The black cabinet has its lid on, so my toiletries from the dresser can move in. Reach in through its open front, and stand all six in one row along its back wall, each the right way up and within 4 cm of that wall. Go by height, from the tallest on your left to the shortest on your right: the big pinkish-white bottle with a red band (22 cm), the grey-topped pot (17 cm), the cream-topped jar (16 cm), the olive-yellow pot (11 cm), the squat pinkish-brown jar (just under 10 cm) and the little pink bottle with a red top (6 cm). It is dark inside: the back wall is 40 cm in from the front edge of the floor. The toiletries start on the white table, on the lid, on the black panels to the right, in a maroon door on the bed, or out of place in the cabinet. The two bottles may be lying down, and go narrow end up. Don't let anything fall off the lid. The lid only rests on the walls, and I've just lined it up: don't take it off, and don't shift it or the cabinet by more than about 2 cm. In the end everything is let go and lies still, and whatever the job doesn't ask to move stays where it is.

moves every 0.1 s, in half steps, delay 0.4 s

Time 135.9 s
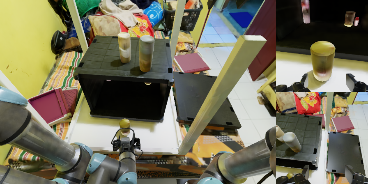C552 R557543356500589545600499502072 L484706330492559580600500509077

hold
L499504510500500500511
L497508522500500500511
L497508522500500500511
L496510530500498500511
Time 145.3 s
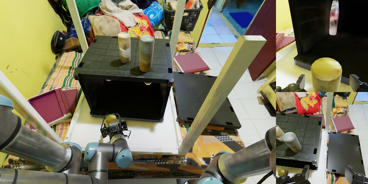C552 R557543356500589545600499502072 L460705352469551580594502535088

L491508519
L493508514
L493506512
L494504508500500500460
L496504506500500500460
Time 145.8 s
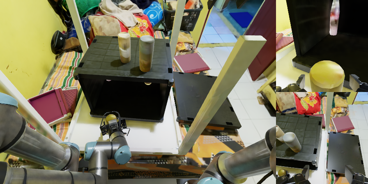C552 R557543356500589545600499502072 L459706356469551580594502535088

L496502502500500500460
hold
L498502500500500500460
L498502500500500500460
L498502500500500500460
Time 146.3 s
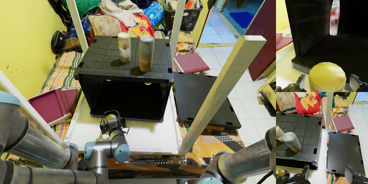C552 R557543356500589545600499502072 L458707357469551580594502535081

L498502500500500500460
hold
hold
hold
hold
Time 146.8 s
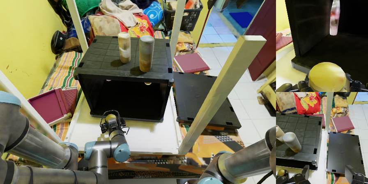C552 R557543356500589545600499502072 L458707358469551580594502535066

L498494498
L500486496
L500476494
L504466494
L506460492
L506458492
L504468494
L504478496
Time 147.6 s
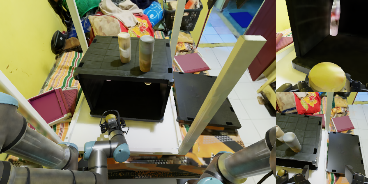C552 R557543356500589545600499502072 L458706357469551580594502535066

L502486498
L502492498
L502496498
hold
hold
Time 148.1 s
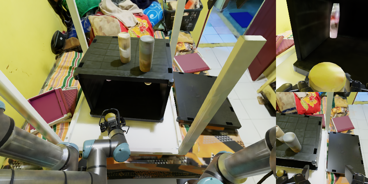C552 R557543356500589545600499502072 L458701356469551580594502535066

hold
L504498502
L512496507500504500490
L523492517502508498490
L536486528504510498490
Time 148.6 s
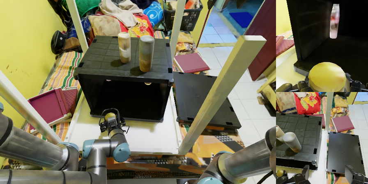C552 R557543356500589545600499502072 L458700356469551580594502535066

L546480539506514498490
L553472549508516498490
L557464557510518497490
L556456563514518497490
L550448565516516497490
L540444566520516499490
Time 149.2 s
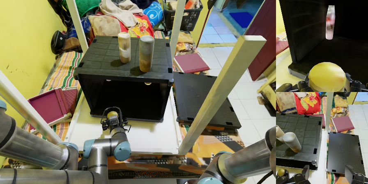C552 R557543356500589545600499502072 L462699359473551582595501531066

L530440564520512499490
L518440561520510501490
L507444556520508503490
L501450548518506503490
L494458538516504503490
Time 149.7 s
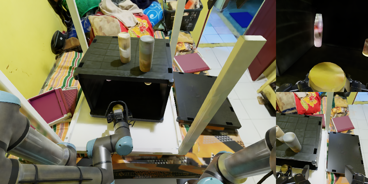C552 R557543356500589545600499502072 L471692368481545587597497522066

L494470528512502501490
L493480518508500502490
L495488510
L496494506
L498496502
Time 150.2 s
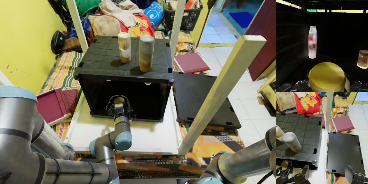C552 R557543356500589545600499502072 L472684376485536592598496518066

hold
hold
hold
L504502506
L521510521494502500490
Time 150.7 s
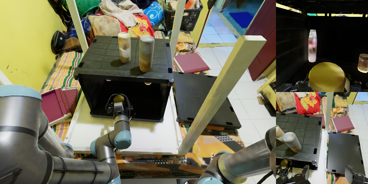C552 R557543356500589545600499502072 L472682377485534593598496517066

L545522547486502501490
L571538580476506501490
L597552617470510502490
L615564656466514500490
L626570695466522498490
L624574729470528498490
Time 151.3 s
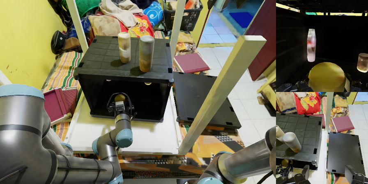C552 R557543356500589545600499502072 L474683380485536592598497517066

L593556687480524497490
L578554706486528497490
L561550719492532496490
L546548740496536498490
L528546745502538498490
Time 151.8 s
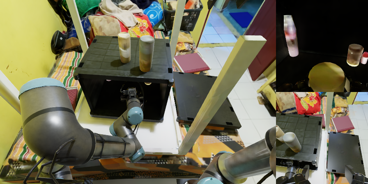C552 R557543356500589545600499502072 L491692403492551586600499510066

L509538730508536500490
L493532695510532501490
L487522647510524501490
L488516595508516502490
L491510555504510502490
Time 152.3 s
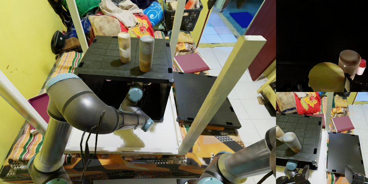C552 R557543356500589545600499502072 L501700436507555583600498493066

L494506528
L497506512
L498504506
L498504502
L498504502
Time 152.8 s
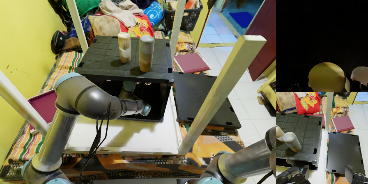C552 R557543356500589545600499502072 L500702457517552584598499481066

L498504502
L498504500
L498508500
L498510500
L500512500
L500512500
L500512500
L500512502
L500512502
L500512502
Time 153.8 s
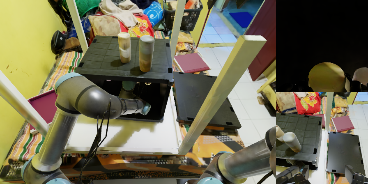C552 R557543356500589545600499502072 L500703458517552584598499480066

L500510500
L498510500
L498512500
L498512500
L498512500
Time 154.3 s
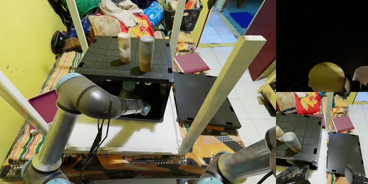C552 R557543356500589545600499502072 L500704458517552584598499480066

L498512500
L498512500
L500512500
L500512500
L500512498
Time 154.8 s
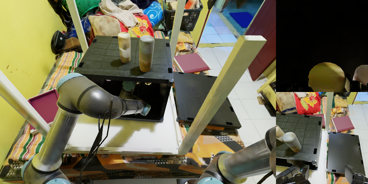C552 R557543356500589545600499502072 L500705458517552584598499480066

L500500500
hold
hold
L500496500
L500494500
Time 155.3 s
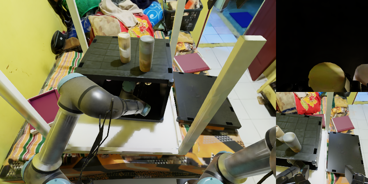C552 R557543356500589545600499502072 L500706459518551584598499480066

L500494500
L500496500500500500514
L500496500502500500512
L500496500502500500512
L500496500502500500512
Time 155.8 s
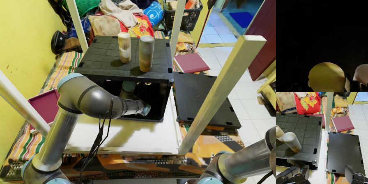C552 R557543356500589545600499502072 L500706459517552584598499480066

L500498500500500500510
hold
hold
hold
hold
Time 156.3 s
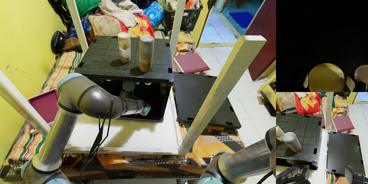C552 R557543356500589545600499502072 L500705459517551584598499480078

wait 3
L499496490500498500500
L494498464494490500500
L483496423488480505500
L467494374482468509500
L444488327481458515500
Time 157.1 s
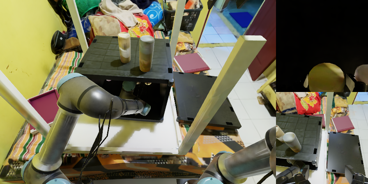C552 R557543356500589545600499502072 L500705459517552584598499480077

L415476287483450521500
L386462260492446527500
L403466309497458522500
L384454304506460526500
L371444309514464527500
